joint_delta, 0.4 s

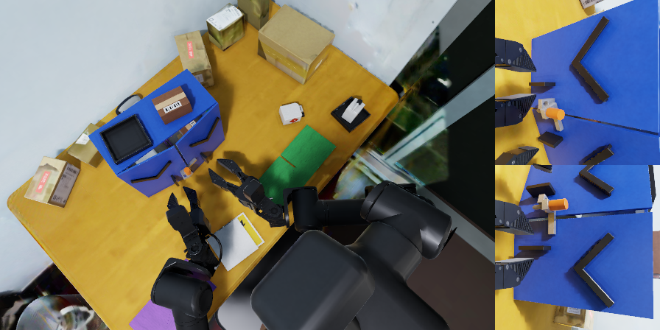R joints 15 -30 35 -123 -20 9 -41, 439 -120 84, 96 6 -26, 6 -100 -1, 35. L joints -4 19 -26 -136 49 64 46, 448 21 113, 78 -23 -58, -29 -96 0, 33. Camera 163 26 1028, 21 -22 -95, -73 -69 0

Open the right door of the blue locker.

R432536492573484512528489 L495507495505510491507499
